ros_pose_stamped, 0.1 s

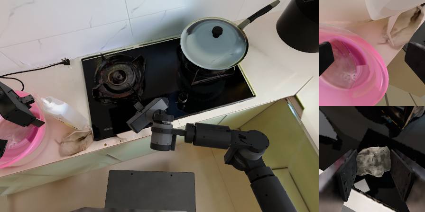R 433 33 56, 34 35 -87, 69 -72 -2, 35. L 370 413 185, -2 -1 -100, -67 -74 3, 86. Camera 159 -76 832, 37 3 -93, 3 -100 -2
right_pose: {position: {x: 0.4328, y: 0.0327, z: 0.0563}, orientation: {x: -0.898, y: -0.359, z: -0.233, w: 0.104}}
right_gripper: {position: 0.0349}
left_pose: {position: {x: 0.3701, y: 0.4130, z: 0.1846}, orientation: {x: 0.934, y: -0.358, z: -0.009, w: 0.011}}
left_gripper: {position: 0.0860}

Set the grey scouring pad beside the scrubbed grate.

right_pose: {position: {x: 0.4201, y: 0.0616, z: 0.0494}, orientation: {x: -0.895, y: -0.365, z: -0.238, w: 0.101}}
right_gripper: {position: 0.0000}
left_pose: {position: {x: 0.3701, y: 0.4129, z: 0.1847}, orientation: {x: 0.934, y: -0.358, z: -0.010, w: 0.011}}
